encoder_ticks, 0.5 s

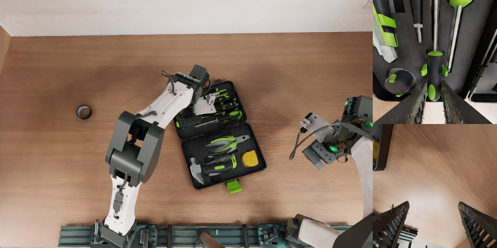R joints -19 79 56 -55 0 -61, 252 -342 119, 18 -6 -98, 63 -76 16, 93. L joints -26 126 96 -59 -1 46, 374 63 33, -1 2 -100, -96 -29 0, 27. Camera 38 45 886, 35 2 -93, 0 -100 -2
1829,2950,2682,1421,2043,1360,93,1752,3485,3138,1375,2037,2574,27

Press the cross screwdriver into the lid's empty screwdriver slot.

1829,2950,2682,1421,2043,1360,94,1752,3456,3137,1364,2035,2574,42
